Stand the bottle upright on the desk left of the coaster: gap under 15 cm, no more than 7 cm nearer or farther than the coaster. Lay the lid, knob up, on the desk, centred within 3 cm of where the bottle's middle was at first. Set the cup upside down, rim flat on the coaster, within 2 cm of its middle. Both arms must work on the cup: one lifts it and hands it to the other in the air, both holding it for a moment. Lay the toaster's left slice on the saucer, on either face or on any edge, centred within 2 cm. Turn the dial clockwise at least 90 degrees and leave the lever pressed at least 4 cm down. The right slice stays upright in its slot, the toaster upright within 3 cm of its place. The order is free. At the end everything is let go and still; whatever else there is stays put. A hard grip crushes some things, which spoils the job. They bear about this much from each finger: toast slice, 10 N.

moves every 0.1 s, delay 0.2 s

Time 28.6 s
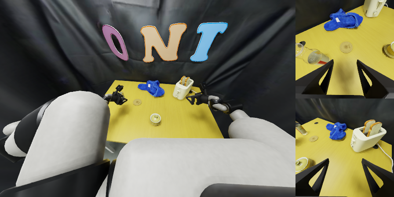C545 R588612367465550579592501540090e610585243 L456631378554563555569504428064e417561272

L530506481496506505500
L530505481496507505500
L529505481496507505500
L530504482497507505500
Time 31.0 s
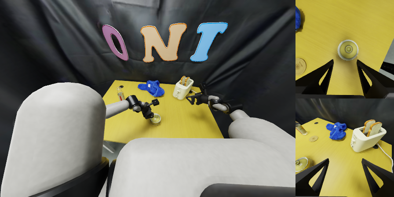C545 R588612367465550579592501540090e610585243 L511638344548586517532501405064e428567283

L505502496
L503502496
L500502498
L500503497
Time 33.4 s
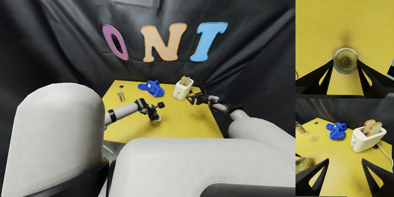C545 R588612367465550579592501540090e610585243 L521648345547587516530502405064e437574287

L500503500
L500503500
L500503500
L500503500
L500504500
L500503500
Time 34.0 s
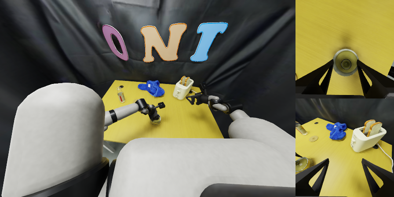C545 R588612367465550579592501540090e610585243 L521648345547587516530501405064e438575287

hold
hold
hold
R500501500500500500460 L500501500500500500460
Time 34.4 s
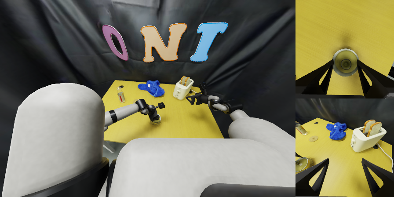C545 R588612367465550579592501540090e610585243 L521648345547587516530501405064e438575287

R500501500500500500460 L500501500500500500460
R500501500500500500460 L500501500500500500460
R500501500500500500479 L500501500500500500471
R500501500500500500495 L500501500500500500474
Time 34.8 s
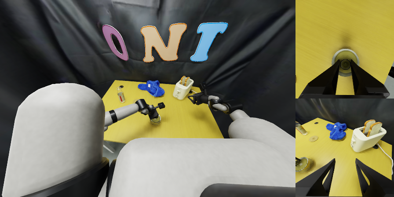C545 R588612367465550579592501540039e610585243 L521648345547587516530501405027e438575287

L500501500500500500474
L500501500500500500474
hold
R494505497502493496500 L494487501500499500490
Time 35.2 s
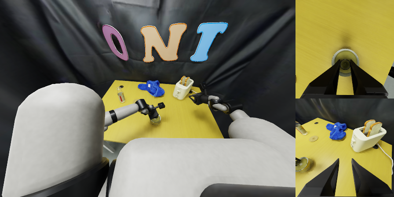C545 R588612367465550579592501540033e610584243 L521648345547587516530501405027e437574287

R487509494503486493500 L489473502500498500490
R490510494502489495500 L490478502
R490513493500491496500 L476490509501494502490
R491513493502489495500 L466499507500491501490
R490513493502488494500 L460503505499490501490
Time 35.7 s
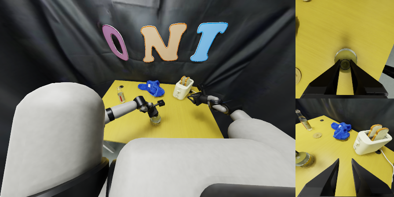C545 R583612366457550576585493553033e612581243 L519640346548586517532501405027e434572285

R490515492501488494500 L460505504499490501490
R489514492501488494500 L463503505500490501490
R490512493502488494500 L464502506501490500490
R490512493502488494500 L463502506500490500490
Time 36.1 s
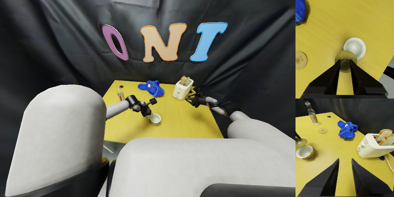C545 R578616364449551569574485566033e614578243 L503641349544587523546501411027e428569281

R490511494502488494500 L462503505500490500490
R490510495503488494500 L463502506500491500490
R490509495503488494500 L463503505500491501490
R490510494502488493500 L462503506500490501490
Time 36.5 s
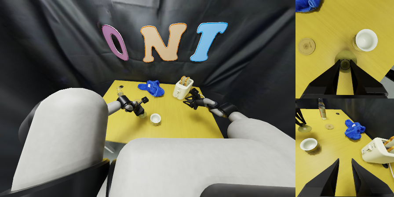C545 R574619362443553562562478575033e616576244 L491642352541587528556500417027e423567277

R491510494502488493500 L462503506500490501490
R490509494503487494500 L462507506500490500490
R490510494503487494500 L461512506500491501490
R490510494502488494500 L464514504499492501490
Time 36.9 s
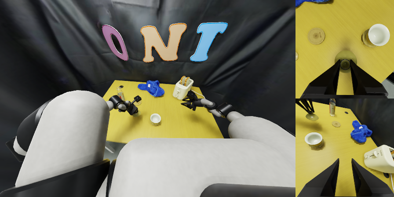C545 R569622359437556553544470585033e617574247 L476642355538586534567500426027e419565273

R489510494503487493500 L472521503499494500490
R486511493504484493500 L476527504500496500490
R490509495502489495500 L484523501
R490508496502489495500 L493522500
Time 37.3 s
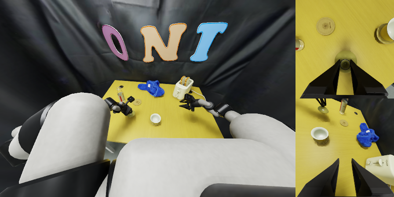C545 R564625356433561543524463590033e616573250 L463650358533587537573501432027e418566271

R486510493503484492500 L494524504
R482513491503482492500 L493522503
R484512492504482492500 L497515501
R484512493504482492500 L502507501
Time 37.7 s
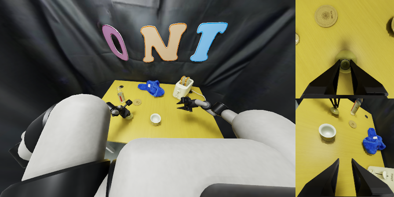C545 R559629354432566531502459591033e615575254 L459659358532587537574501433027e420570271

R483512492504482492500 L501504502
R483512492504482492500 L499502501
R483513492504482492500
R484513492504482491500
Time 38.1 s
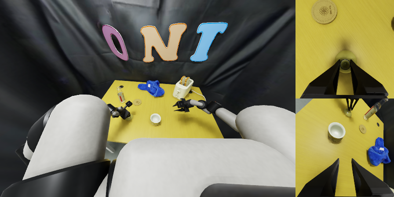C545 R553633351434573518475456586033e612577259 L460661358533587537574501432027e421572271

R483512491504481491500
R483512492503481492500
R483512492503482492500
R483512492504482491500
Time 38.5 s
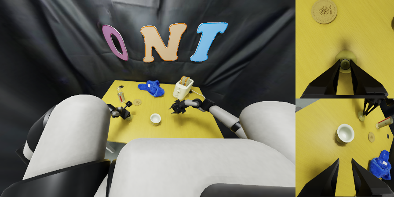C545 R546637347440580505449457574033e608578265 L460661358533587537574501432027e421572271

R483512492504481492500
R490508495502489495500
R491508496502491495500
R492510493502489494500
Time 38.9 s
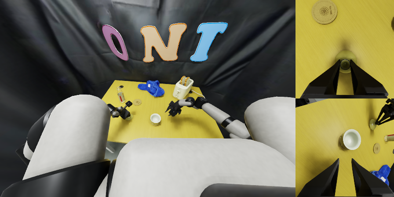C545 R540640345447585497431459559033e604580270 L460661358533587537574501432027e421572271

R488509492502487495500
R494507496501493497500
R496507497501494497500
R496508496501493496500
